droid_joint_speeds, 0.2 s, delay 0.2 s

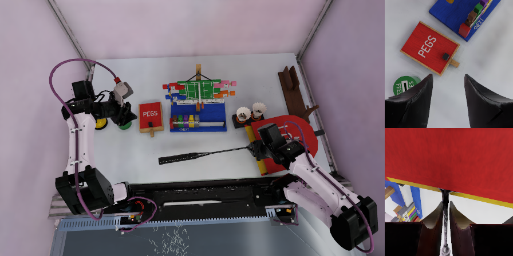R joints 25 46 29 -45 9 106, 190 -208 79, 49 6 -87, -86 -10 -50, 6. L joints 13 76 69 -55 49 53, 300 262 217, 48 -67 -57, -81 -59 0, 40. Camera -184 38 978, 47 -1 -88, -4 -100 -2

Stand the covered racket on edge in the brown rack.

[0.28, -0.42, 0.09, -0.11, 0.12, -0.30, 1.00, 0.00, 0.00, 0.00, 0.00, 0.00, 0.00, 0.54]
